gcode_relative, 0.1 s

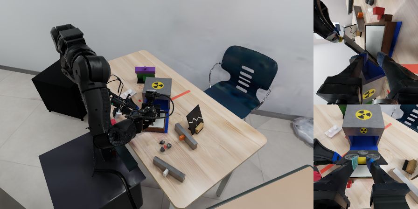R 255 -111 144, 55 65 -52, 77 -64 0, 18. L 206 -39 75, 60 -68 -42, -32 27 -91, 22. Camera -124 -718 825, 41 61 -68, 83 -56 0

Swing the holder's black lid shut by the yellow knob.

T1 G91 G1 X-5.3 Y-6.8 Z-13.0 A0.6 B-0.2 C0.4 S0.0
T2 G91 G1 X-1.1 Y0.0 Z-0.4
